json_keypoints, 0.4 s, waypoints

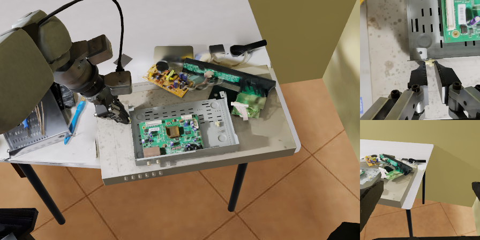R 420 -332 227, 93 26 -27, 27 -96 0, 100. L 646 143 51, 2 -36 -93, -100 -5 -1, 10. Camera 106 86 887, 53 -6 -85, -12 -99 0
{"right": {"points": [308.9, -362.6, 259.5, 404.1, -273.8, 226.7, 436.3, -389.8, 227.2]}, "left": {"points": [643.3, 185.5, 163.6, 631.0, 142.0, 51.4, 661.2, 143.5, 51.6]}}

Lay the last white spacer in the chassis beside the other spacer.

{"left": {"points": [642.5, 198.7, 199.1, 634.7, 155.2, 87.1, 654.6, 156.2, 87.1]}}
